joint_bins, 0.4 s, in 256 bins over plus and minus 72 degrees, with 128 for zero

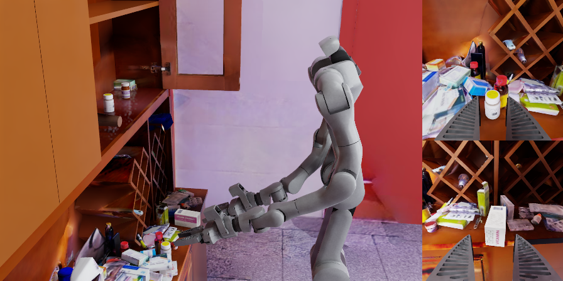R joints -88 0 -34 -72 5 13 -35, 462 -36 63, 90 -4 -42, -5 -100 0, 80. L joints 92 7 3 -86 -5 -3 -2, 532 228 99, 92 -8 -39, -8 -100 0, 50. Camera 175 1778 1093, 14 -93 -34, -99 -15 0

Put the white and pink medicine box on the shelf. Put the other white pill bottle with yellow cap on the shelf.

139 134 130 147 130 134 128 170 118 127 129 145 129 122 127 106
